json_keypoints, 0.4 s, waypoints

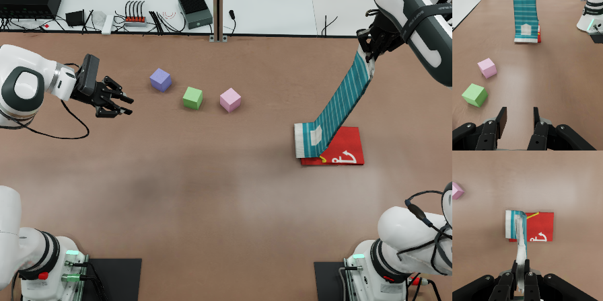R 455 -408 479, -3 -2 -100, 2 -100 2, 12. L 420 279 281, 1 -76 -65, -100 -2 0, 39. Camera -147 -15 1145, 44 -1 -90, 1 -100 2
{"right": {"points": [459.5, -405.1, 599.2, 455.2, -391.6, 479.0, 455.7, -423.4, 479.6]}, "left": {"points": [418.3, 370.3, 358.1, 390.4, 278.2, 280.6, 449.7, 279.2, 280.7]}}

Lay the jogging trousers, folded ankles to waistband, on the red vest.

{"right": {"points": [438.0, -551.8, 480.7, 438.1, -541.6, 360.7, 438.3, -561.6, 360.7]}, "left": {"points": [418.3, 370.2, 358.3, 389.9, 278.2, 280.6, 450.1, 279.2, 280.7]}}
